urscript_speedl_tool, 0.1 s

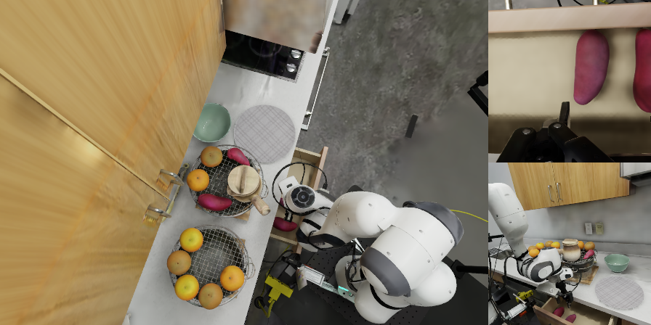R 185 1347 199, 3 100 7, -33 8 -94, 73. Camera 1510, 0 96 27, 100 0 0

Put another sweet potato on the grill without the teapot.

speedl(in_tool([0.003, 0.003, 0.041, 0.00, 0.00, 0.00]), a=5)
rq_move(45)
